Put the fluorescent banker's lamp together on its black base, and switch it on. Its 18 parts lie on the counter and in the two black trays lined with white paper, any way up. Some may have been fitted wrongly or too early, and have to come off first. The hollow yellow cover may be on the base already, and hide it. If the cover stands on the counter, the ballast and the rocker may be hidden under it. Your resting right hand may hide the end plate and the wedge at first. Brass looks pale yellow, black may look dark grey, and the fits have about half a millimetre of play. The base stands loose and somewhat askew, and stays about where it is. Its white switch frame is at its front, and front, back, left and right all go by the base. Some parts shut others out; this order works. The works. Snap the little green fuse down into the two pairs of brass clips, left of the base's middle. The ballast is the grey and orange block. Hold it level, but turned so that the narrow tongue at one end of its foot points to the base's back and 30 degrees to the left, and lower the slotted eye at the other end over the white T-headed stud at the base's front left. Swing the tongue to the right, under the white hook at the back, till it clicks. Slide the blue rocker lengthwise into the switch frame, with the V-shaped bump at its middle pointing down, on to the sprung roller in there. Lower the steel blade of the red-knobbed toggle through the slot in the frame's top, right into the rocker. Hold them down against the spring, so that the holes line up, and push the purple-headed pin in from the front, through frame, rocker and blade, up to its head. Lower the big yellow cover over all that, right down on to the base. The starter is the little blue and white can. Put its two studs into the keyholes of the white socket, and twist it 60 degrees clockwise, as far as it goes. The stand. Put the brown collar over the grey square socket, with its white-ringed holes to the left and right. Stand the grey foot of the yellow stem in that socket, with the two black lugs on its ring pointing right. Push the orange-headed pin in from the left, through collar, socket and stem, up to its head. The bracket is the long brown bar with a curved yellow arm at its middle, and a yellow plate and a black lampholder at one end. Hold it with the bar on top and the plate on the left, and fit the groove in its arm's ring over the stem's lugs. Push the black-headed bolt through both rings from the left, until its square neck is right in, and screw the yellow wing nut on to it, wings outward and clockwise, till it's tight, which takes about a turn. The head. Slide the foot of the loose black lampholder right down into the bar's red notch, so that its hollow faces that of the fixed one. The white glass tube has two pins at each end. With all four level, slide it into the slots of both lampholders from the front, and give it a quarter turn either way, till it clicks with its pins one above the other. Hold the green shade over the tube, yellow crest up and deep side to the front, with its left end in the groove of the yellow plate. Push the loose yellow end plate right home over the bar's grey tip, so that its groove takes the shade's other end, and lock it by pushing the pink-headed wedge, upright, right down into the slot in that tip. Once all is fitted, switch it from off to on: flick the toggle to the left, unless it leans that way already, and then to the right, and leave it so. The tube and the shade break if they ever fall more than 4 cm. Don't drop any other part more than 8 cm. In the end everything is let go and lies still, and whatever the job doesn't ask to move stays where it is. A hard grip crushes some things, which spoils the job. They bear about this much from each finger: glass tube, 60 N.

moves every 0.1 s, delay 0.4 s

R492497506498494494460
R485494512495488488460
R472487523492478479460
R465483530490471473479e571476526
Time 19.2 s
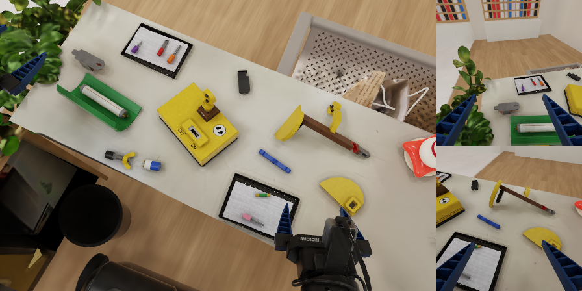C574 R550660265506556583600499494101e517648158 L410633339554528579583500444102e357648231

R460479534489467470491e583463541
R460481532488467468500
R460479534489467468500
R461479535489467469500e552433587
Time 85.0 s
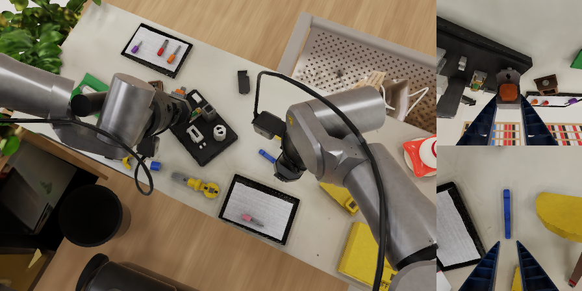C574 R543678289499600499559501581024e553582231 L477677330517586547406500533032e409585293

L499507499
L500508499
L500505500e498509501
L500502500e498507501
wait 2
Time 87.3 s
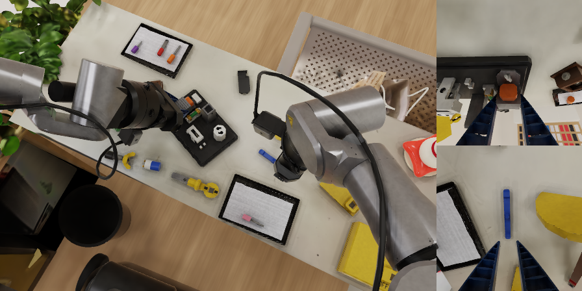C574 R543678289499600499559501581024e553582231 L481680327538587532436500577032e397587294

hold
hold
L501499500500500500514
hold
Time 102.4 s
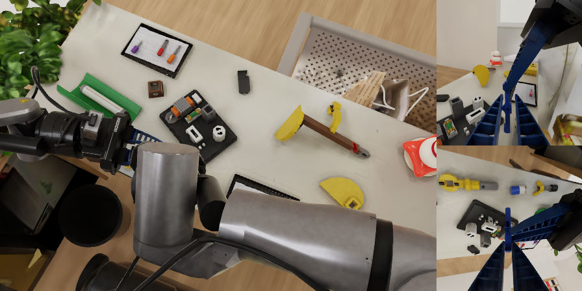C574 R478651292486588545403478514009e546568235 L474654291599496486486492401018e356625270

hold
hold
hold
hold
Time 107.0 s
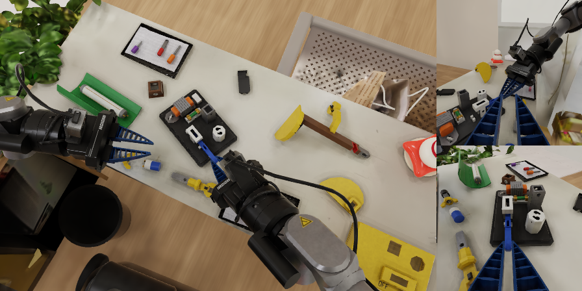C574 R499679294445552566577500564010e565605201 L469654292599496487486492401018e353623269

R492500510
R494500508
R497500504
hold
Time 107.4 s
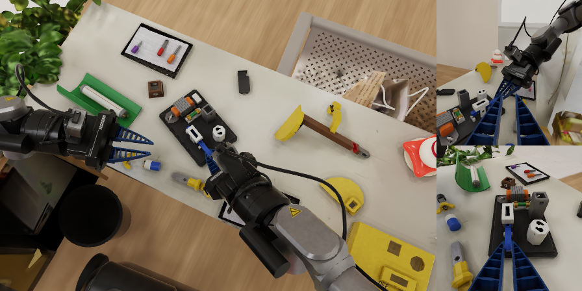C574 R496679299446551566577499564010e564605205 L469654292599496487486492401018e353623269

hold
hold
hold
hold
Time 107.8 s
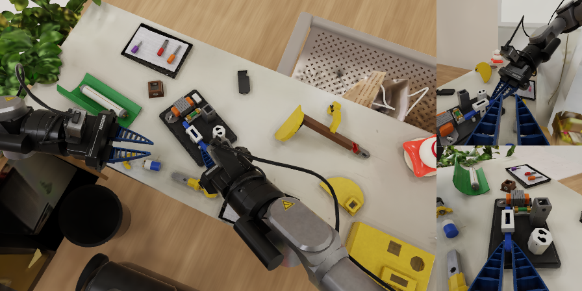C574 R494679301446551566577499564010e563605208 L469654292599496487486492401018e353623269

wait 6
R500499500497500498491
R500498500495500496491
R499495501494499494491
R500495501493499494491
R499495502495498494491
R499496502496498495491
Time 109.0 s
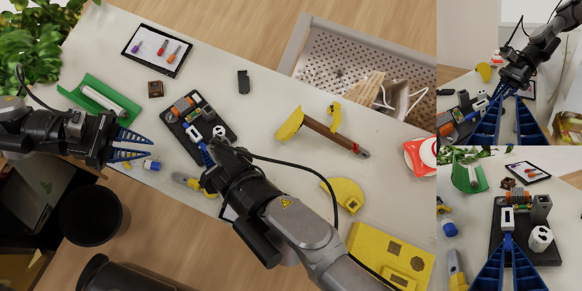C574 R494680300447555564577500563010e562601212 L469654292599496487486492401018e353623269

R499497501497499496491
R499498501497500497491
hold
hold
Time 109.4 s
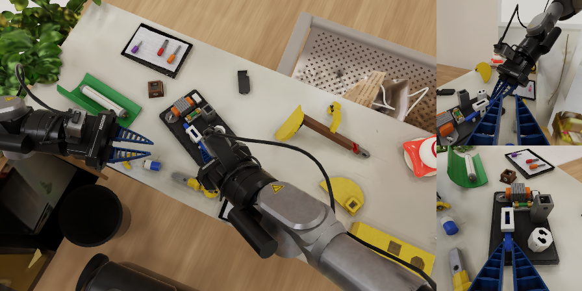C574 R494679300451565558577500564010e560590220 L469654292599496487486492401018e353623269

hold
hold
L499504512498494504506
L498507523496489508506
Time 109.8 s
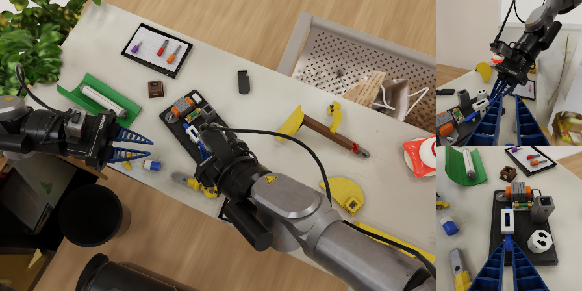C574 R494678301453567557577500564010e558586223 L469654292599496487486492401018e353623268

L497512540493481515500
L496516553491475520500
L496515558491472521500
L496515558490471522500
L497515558490472522500
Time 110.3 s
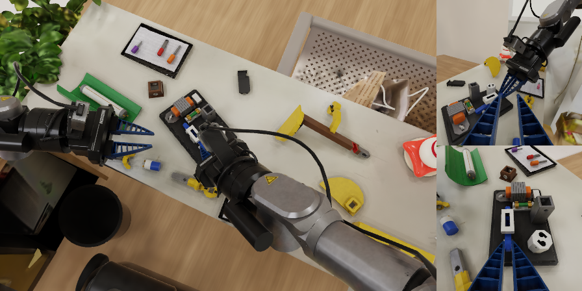C574 R494678301453567557577500564010e558586223 L469658303600509504505485401024e351619269

L498514559491473522500
L498514559491472523500
L499513560491472523500e568461539
L501510555492475520500e572468530
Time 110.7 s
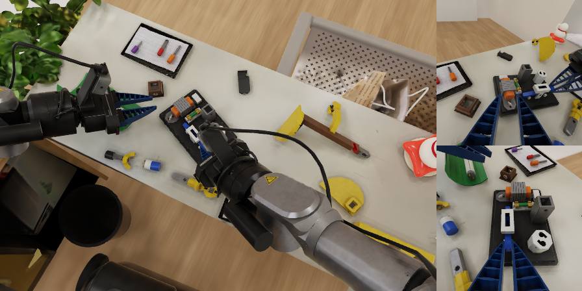C574 R494678301453567557577500564010e558586223 L465667328581543540552478417024e355608277

L500507553495478519500
L500506537496484513500
L501503524497489508500
L499501512499495504500
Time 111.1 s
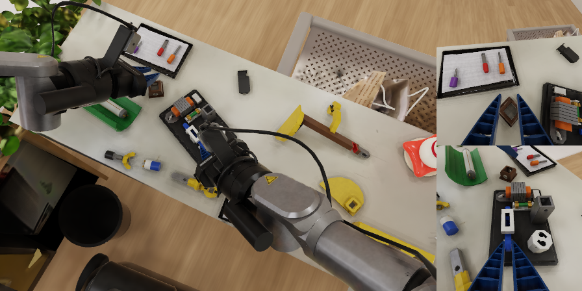C574 R494678301453567557577500564010e558586223 L463675352542571556585490449024e376597290

L502499504
hold
hold
hold
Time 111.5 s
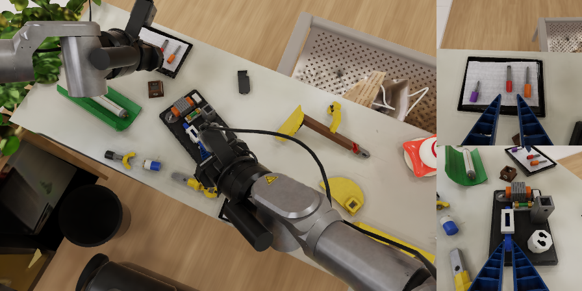C574 R494678301453567557577500564010e558586223 L462677362522578558593500464024e393594294

L502508505
L504516509500499500500
L502520508
L502518506
L500511503
L500505500
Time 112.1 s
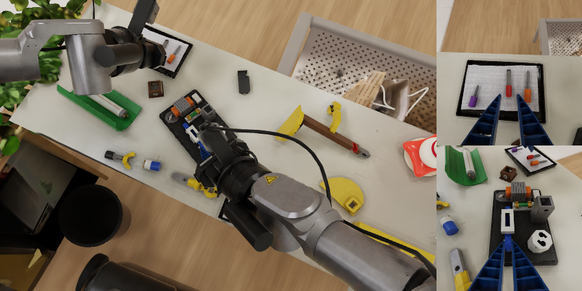C574 R494678301453567557577500564010e558586223 L463679365522578559593500464024e396596294

L500501500500500500476
L500501499500500500476
L500501499500500500489
L500501499500500500491
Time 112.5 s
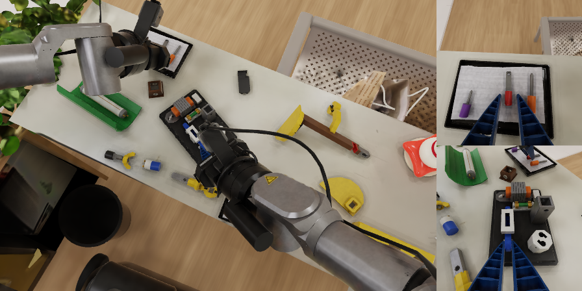C574 R494678301453567557577500564010e558586223 L464684366522578559594500465024e399599294

L499501499500500500491
L499501499500500500491
hold
hold
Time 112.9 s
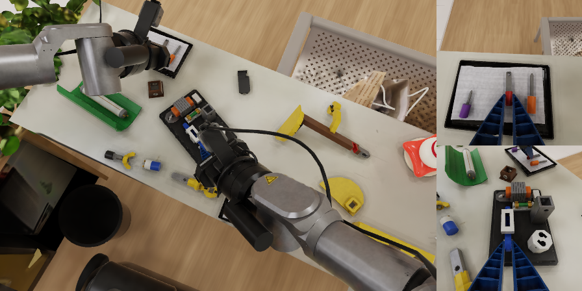C574 R494678301453567557577500564010e558586223 L464684366522578559594500465010e399600294

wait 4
L500488498499499499491
L500477496499498499491
L504465484494489492491
L506462470488481486491
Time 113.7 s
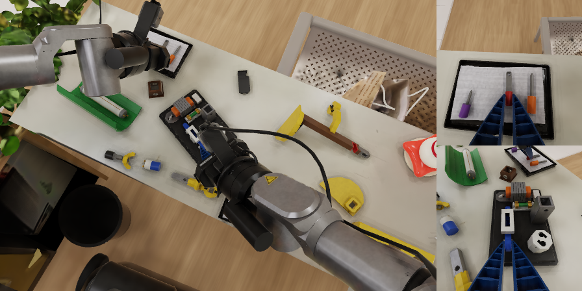C574 R494678301453568557577500564010e558586223 L464684366522578559594500465010e398598294

L509464463484474481491
L510467461482470479491
L512472461481469478491
L512474463481469478491e483501498
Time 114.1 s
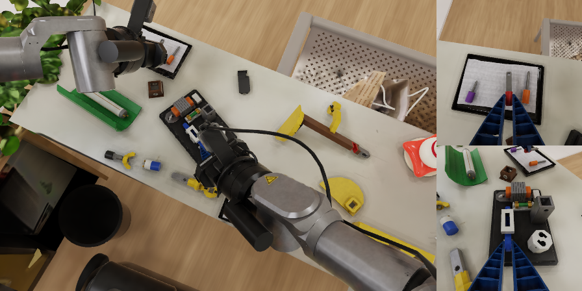C574 R494678301453568557577500564010e558586223 L463674359520582554597488481010e394594294

L512478464481469478491e483506498
L512482465480469477491
L513484467480469478491
L513486469481469478491
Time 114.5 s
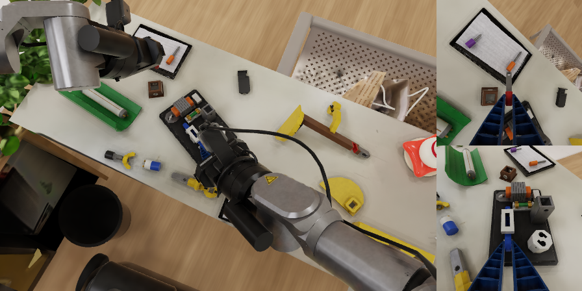C574 R494678301453568557577500564010e558586223 L467663343525588541585460533010e387590294

L514489470481469478491
L513491471481469478491
L514494473481469478491
L515496474481469478491e488526494
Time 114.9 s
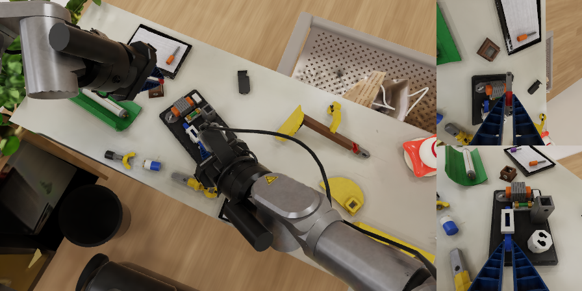C574 R494678301453568557577500564010e558586223 L472657329537588531542454578010e380592293

L516499476480469478491e492533493
L517502476480469477491
L516507482482472479491
L516511485484475481491
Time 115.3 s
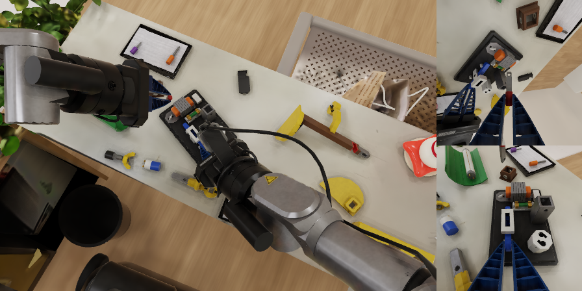C574 R494678301453568557577500564010e558586223 L478655319551581529486475596010e375599291

L512511492488482487491
L510510494492489492491e509540484
L505504500497494496491e506528488
L502502499498498498491
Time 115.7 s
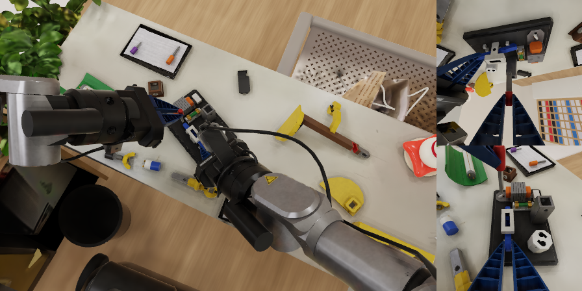C574 R494678301453568557577500564010e558586223 L484657312562571534444510582010e375613287

L501498502
L501498501
L501498501
L501498501
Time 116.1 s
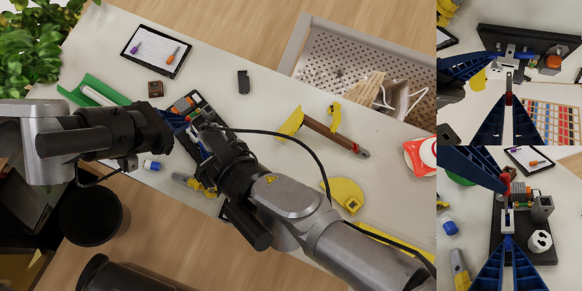C574 R494678301453568557577500564010e558586223 L486660310563569535437520575010e377623283

L501498501
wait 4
L500505498501500499491
L500511496503500498491
L499511495e498519487
L499506496e500514491
hold
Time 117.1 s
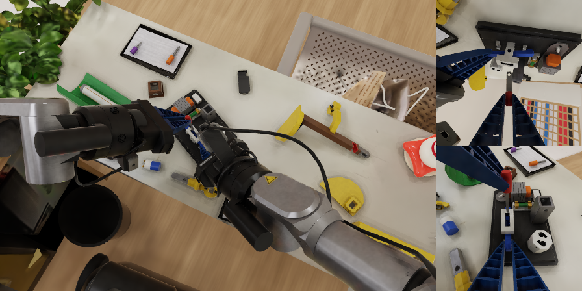C574 R494678301453568557577500564010e558586223 L487660311564568536437519575010e376625282

hold
hold
hold
L500502498
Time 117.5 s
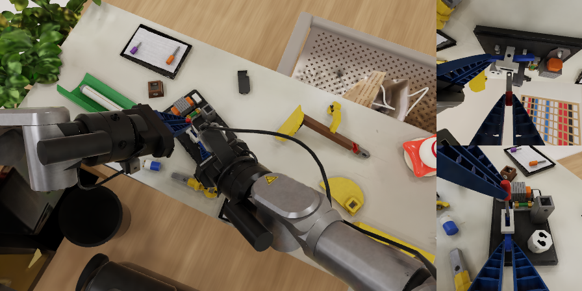C574 R494678301453568557577500564010e558586223 L486663310565567537438519576010e376629280

L500504498500500499491
L500506498e500516488
L500507498e502519486
L500506499
L500507500
L500506500
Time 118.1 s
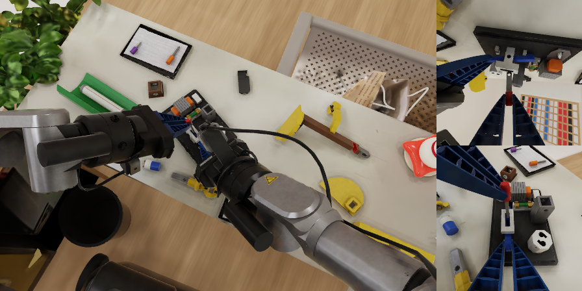C574 R494678301453568557577500564010e558586223 L486664309565566537438519576010e376630278

L501506499e502510492
L500504499e502509492
L499503500
hold
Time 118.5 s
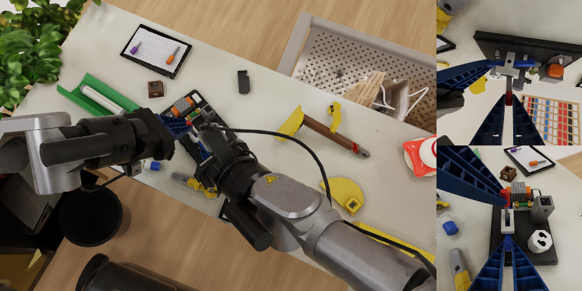C574 R494678301453568557577500564010e558586223 L487666309565566537438520576011e377635275

hold
hold
L500504500
L500507500
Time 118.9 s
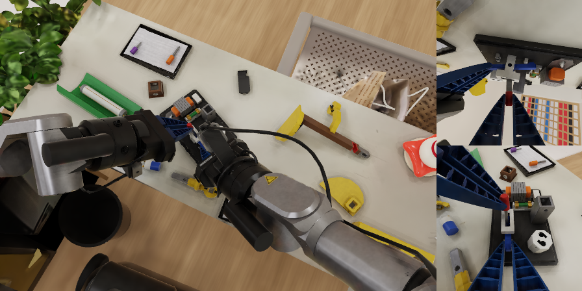C574 R494678301453568557577500564010e558586223 L487666309566566537438520576011e377637273

L501508499
L501509499
L501506499e503506495
L500503499e503505496
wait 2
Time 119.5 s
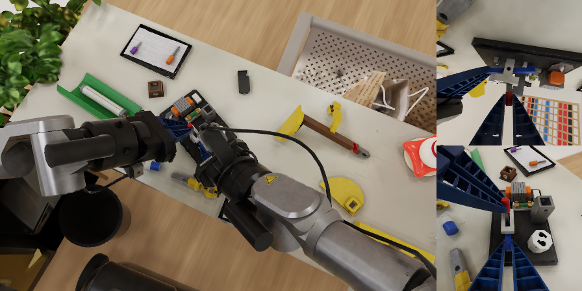C574 R494678301453568557577500564010e558586223 L487669309566566537438520576011e377638272

hold
L500501500500499501514
L500501500500499501512
L500500500500500500510
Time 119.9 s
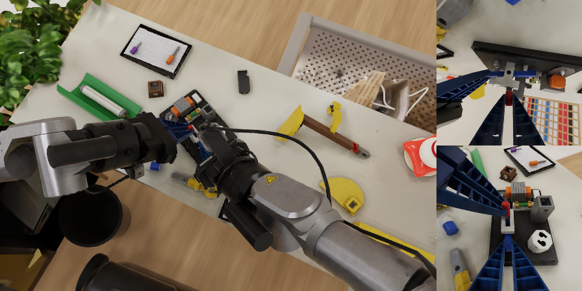C574 R494678301453568557577500564010e558586223 L487670309565566537438520576011e378639271

hold
hold
hold
hold
hold
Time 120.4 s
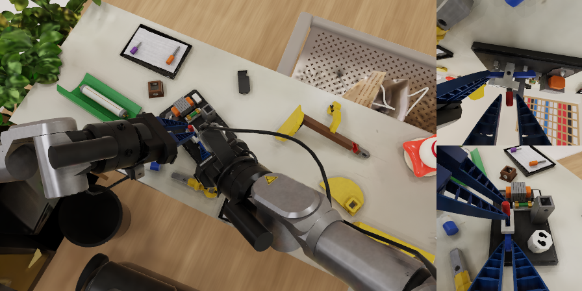C574 R494678301453568557577500564010e558586223 L487670309565566537437519575022e377639271

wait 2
L492492496
L485484491
L482482495502504502500
L482485501505508504500
L483488515512518509500
L485493523516526513500
L482497534519530516500
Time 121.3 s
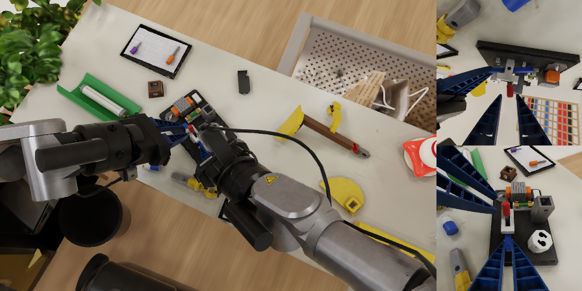C574 R494678301453568557577500564010e558586223 L482666306565567535439518577022e373635273

L482499534521532517500
L481499536521532517500e498466515
L482501534520533517500
L481503535521534517500
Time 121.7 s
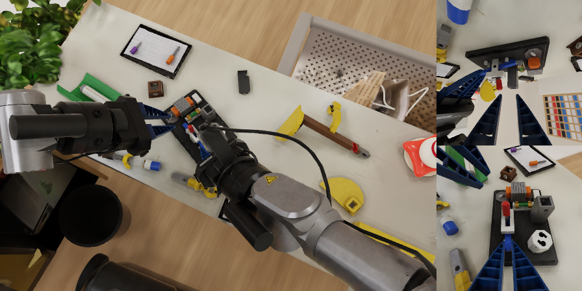C574 R494678301453568557577500564010e558586223 L476663313564572527471491595022e367622279

L480503536522534518500
L480504536522534519500
L482504535521534518500
L484506532520534517500
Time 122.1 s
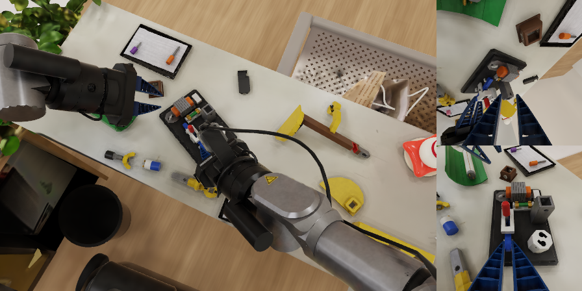C574 R494678301453568557577500564010e558586223 L468664326556580520523461589022e367609285

L483508532520533517500
L483509532520533518500
L483509532520533518500
L484510532520533517500e513504503
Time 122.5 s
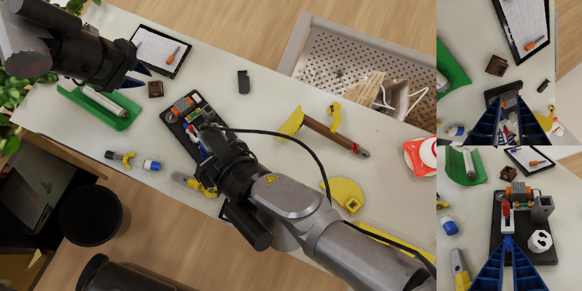C574 R494678301453568557577500564010e558586223 L460666340543587522573452548022e373604289

L483512532520533517500e510506501
L485514528518530516500
L485514526517528515500
L490511519513520510500
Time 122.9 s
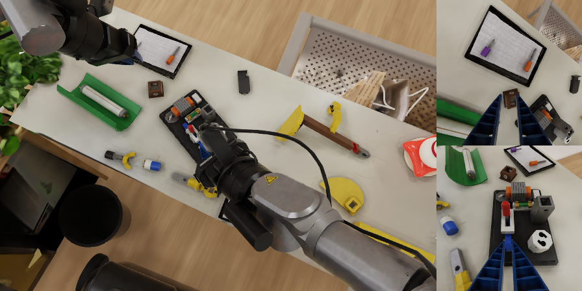C574 R494678301453568557577500564010e558586223 L452670353532590530595469491022e379602291

L493509513508512506500
L496506505503506503500
L499503501
hold
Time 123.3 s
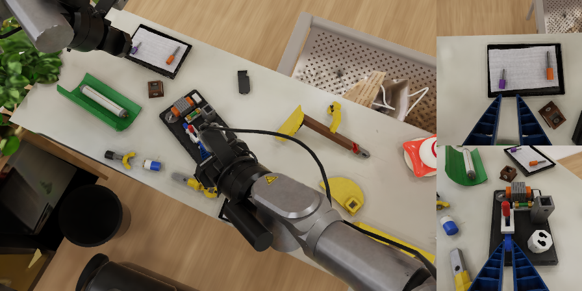C574 R494678301453568557577500564010e558586223 L446675364527588540586496450022e382604292

hold
hold
hold
hold
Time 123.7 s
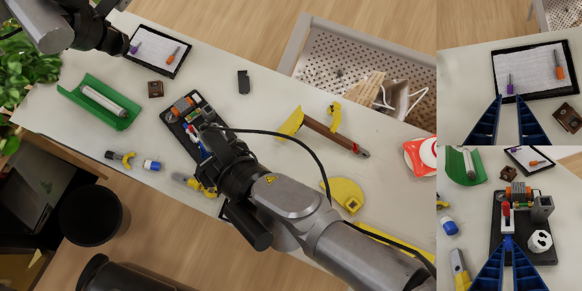C574 R494678301453568557577500564010e558586223 L445676365527587541584500445022e383605292

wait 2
L501511502
L503520504
L502523503
L501519504
L500510503
L500503501
L500499500500501500479
L500499500500501500479
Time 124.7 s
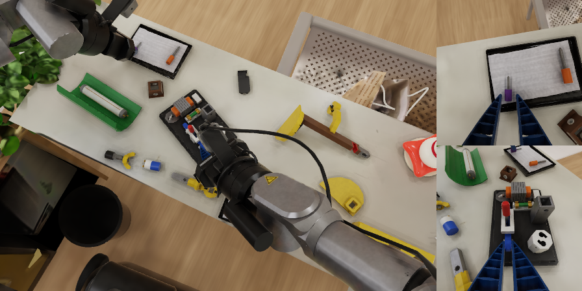C574 R494678301453568557577500564010e558586223 L446684367527587541584499445022e385608291

L500499501500500500490
L499499501500499500490
L500499500500500500490
hold
